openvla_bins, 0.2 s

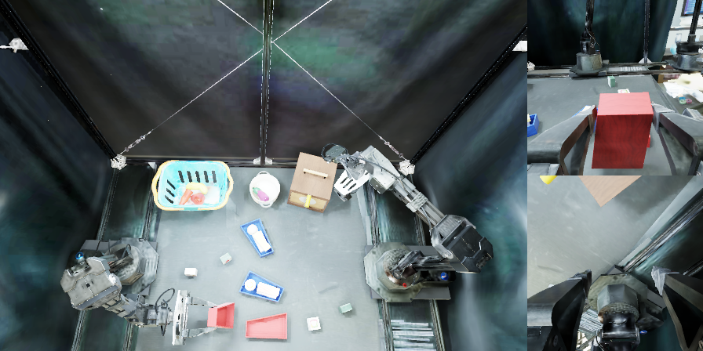R 279 52 1089, 1 46 89, 76 -59 29, 61. L -149 424 1016, 99 -3 -11, -2 90 -44, 54. Camera 1252, 2 -43 -90

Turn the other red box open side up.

128 128 128 128 128 128 255 128 128 128 128 128 128 178
